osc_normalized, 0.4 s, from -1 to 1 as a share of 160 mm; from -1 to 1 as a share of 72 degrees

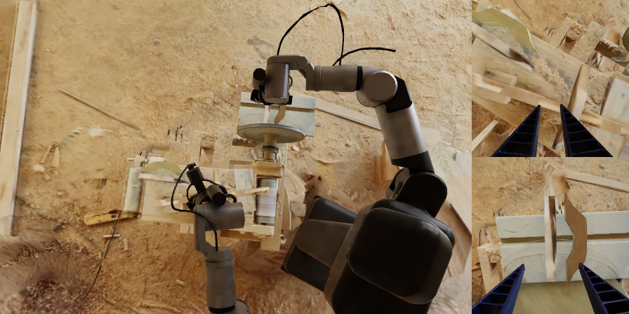R 463 -354 45, 6 -16 -99, -93 -36 0, 75. L 511 44 102, 34 -17 -93, -58 -81 -6, 29. Camera 397 48 1172, 7 -15 -99, -89 -46 0

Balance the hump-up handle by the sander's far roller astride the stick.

[0.000, 0.000, 0.000, 0.000, 0.000, 0.000, -0.46, 0.362, 0.053, -0.067, -0.102, -0.194, 0.363, 0.45]
